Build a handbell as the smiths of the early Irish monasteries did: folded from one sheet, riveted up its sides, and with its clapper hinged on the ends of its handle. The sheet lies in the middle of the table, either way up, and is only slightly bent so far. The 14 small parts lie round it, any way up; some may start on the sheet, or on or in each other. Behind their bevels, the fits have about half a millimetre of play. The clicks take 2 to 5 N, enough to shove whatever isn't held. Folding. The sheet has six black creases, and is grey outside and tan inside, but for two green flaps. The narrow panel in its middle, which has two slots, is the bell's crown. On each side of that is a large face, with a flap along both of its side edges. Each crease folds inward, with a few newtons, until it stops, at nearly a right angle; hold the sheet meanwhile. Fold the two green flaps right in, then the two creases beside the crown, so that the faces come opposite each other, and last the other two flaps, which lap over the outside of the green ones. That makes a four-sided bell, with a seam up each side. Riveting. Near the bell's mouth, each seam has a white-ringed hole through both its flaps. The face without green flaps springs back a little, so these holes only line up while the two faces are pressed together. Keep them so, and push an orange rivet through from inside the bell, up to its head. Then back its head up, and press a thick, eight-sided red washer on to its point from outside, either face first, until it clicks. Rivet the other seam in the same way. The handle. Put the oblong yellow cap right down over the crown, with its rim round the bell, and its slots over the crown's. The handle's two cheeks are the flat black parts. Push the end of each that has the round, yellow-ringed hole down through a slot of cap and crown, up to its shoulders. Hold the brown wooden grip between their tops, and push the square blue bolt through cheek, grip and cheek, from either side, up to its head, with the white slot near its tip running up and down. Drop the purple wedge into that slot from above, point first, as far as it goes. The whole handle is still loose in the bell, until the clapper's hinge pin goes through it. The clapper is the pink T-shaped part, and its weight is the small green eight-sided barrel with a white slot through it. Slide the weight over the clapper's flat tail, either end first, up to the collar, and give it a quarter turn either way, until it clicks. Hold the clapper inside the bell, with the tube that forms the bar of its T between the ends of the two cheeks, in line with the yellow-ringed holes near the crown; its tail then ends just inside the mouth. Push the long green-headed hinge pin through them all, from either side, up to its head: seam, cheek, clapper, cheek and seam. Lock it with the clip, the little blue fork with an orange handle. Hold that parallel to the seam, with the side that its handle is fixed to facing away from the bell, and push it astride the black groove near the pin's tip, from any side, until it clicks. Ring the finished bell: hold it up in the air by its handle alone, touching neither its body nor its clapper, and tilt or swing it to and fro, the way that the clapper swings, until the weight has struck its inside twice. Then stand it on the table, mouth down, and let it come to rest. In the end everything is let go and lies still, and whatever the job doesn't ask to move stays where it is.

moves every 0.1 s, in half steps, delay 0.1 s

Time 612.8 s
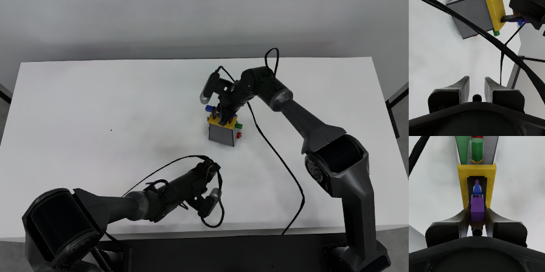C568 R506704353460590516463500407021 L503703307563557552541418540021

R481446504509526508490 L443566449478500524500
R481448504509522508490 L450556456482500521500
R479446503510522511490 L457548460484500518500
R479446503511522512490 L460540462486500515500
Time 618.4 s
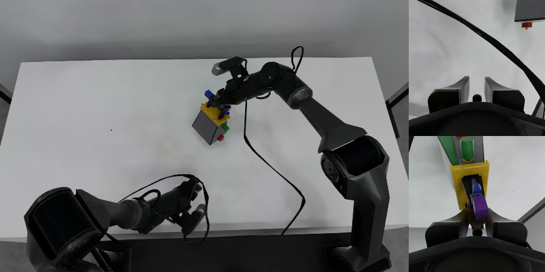C568 R503692355443579523428466439021 L490716296552575542554434552021

R505504496572504413490
R512506500576504408490
R516504505567506417490
R518502509560504429490
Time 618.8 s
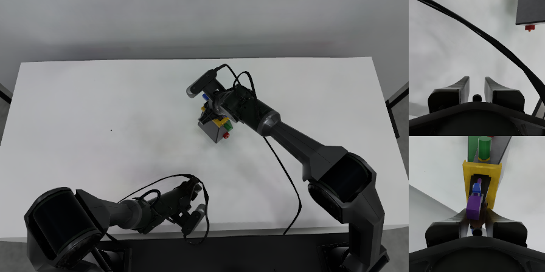C568 R502692354481581556427526437021 L490716296552575542554434552021

R522506510537504453490
R528510508517506473490
R526510507489504502490
R524510503469502525490
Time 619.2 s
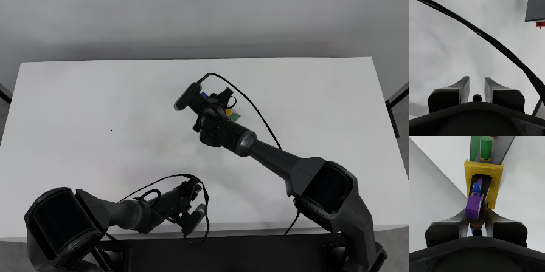C568 R501692355496570571434552445021 L490716296552575542554434552021

R519508503448500552490
R512498503435498572490
R505494503455498555490
R499492502479496529490
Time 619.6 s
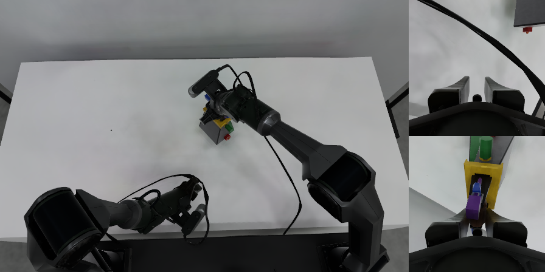C568 R504694355475584548423513437021 L490716296552575542554434552021

R496494500495496508490
R497496498
hold
hold
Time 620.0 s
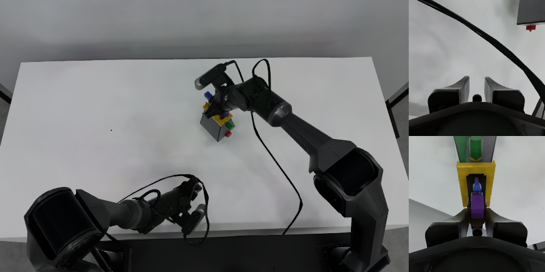C568 R503693355467584543423503436021 L490716296552575542554434552021

hold
R504502498
hold
hold
